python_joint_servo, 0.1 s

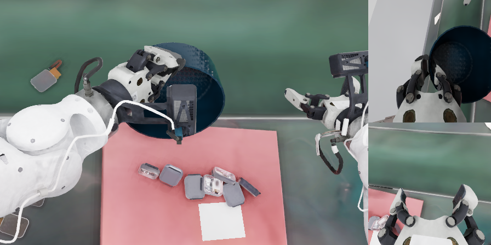R joints -89 -74 90 -126 -74 2 63, 456 -240 143, 81 12 -58, 14 -99 -1, 120. L joints -5 -29 28 -119 75 21 -2, 449 69 250, 63 -75 -19, -48 -19 -85, 5. Camera 130 226 874, 32 -25 -92, -8 -97 23
right.servo_j([-1.561, -1.297, 1.575, -2.202, -1.292, 0.035, 1.094])
right.gripper.move(0.120)
left.servo_j([-0.086, -0.501, 0.492, -2.079, 1.308, 0.365, -0.030])
left.gripper.move(0.005)

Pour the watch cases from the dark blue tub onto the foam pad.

left.servo_j([-0.094, -0.517, 0.458, -2.025, 1.190, 0.314, -0.007])
left.gripper.move(0.000)
